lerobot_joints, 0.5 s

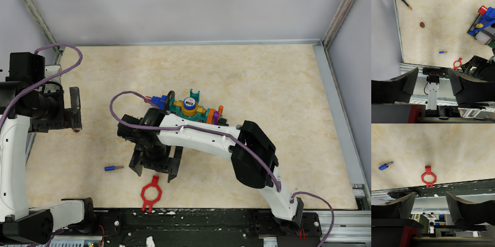R joints 68 121 107 -72 1 79, 129 93 104, 0 6 -100, -20 -98 -6, 86. L joints 2 69 93 -89 -3 -4, 201 319 288, 42 7 -90, 11 -99 -3, 85. Camera -167 -35 953, 49 4 -87, 1 -100 -4
{"right_j1.pos": 68.0, "right_j2.pos": 121.0, "right_j3.pos": 106.8, "right_j4.pos": -72.4, "right_j5.pos": 0.8, "right_j6.pos": 78.9, "right_grip.pos": 100, "left_j1.pos": 1.6, "left_j2.pos": 68.9, "left_j3.pos": 93.1, "left_j4.pos": -88.9, "left_j5.pos": -3.2, "left_j6.pos": -4.0, "left_grip.pos": 99}

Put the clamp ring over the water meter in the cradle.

{"right_j1.pos": 71.8, "right_j2.pos": 128.0, "right_j3.pos": 113.9, "right_j4.pos": -75.9, "right_j5.pos": 0.5, "right_j6.pos": 83.5, "right_grip.pos": 99, "left_j1.pos": 5.4, "left_j2.pos": 69.5, "left_j3.pos": 94.8, "left_j4.pos": -90.3, "left_j5.pos": 0.2, "left_j6.pos": -0.4, "left_grip.pos": 100}
